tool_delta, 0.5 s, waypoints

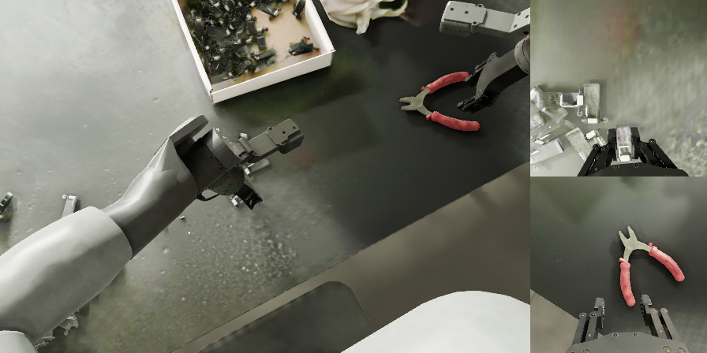R 342 747 405, -23 97 10, 38 -1 92, 44. L -28 869 273, 21 97 15, 59 0 -81, 17. Camera 885, 0 95 33, 100 0 0

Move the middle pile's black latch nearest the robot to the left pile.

R500500500500500499501 L501496467501500499483
